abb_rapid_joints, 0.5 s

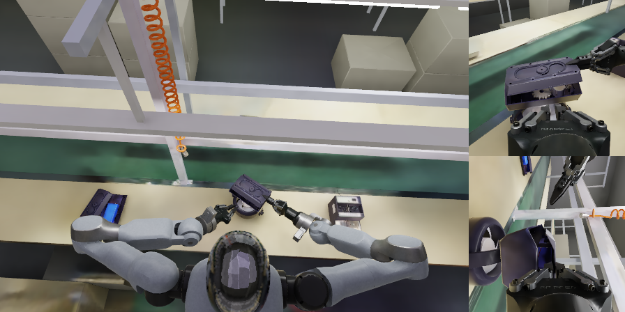R joints -154 -19 65 112 -28 4 42, 420 -122 218, 56 82 -9, 9 5 99, 5. L joints 9 -24 63 -142 -79 20 -39, 363 5 219, 59 -58 -56, -70 -71 0, 12. Camera -87 14 1412, 52 1 -86, 5 -100 2
T_ROB_R: MoveAbsJ [-154.2,-19.3,64.6,112.1,-27.7,3.6,42.4], vmax, fine, tool0;
T_ROB_R: g_MoveTo 5.0;
T_ROB_L: MoveAbsJ [8.6,-24.3,62.5,-141.7,-79.5,19.9,-38.9], vmax, fine, tool0;
T_ROB_L: g_MoveTo 11.6;

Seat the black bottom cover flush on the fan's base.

T_ROB_R: MoveAbsJ [-153.8,-19.1,64.3,112.8,-28.0,3.0,41.5], vmax, fine, tool0;
T_ROB_R: g_MoveTo 0.0;
T_ROB_L: MoveAbsJ [7.5,-26.0,61.3,-139.8,-82.3,20.6,-39.3], vmax, fine, tool0;
T_ROB_L: g_MoveTo 11.9;
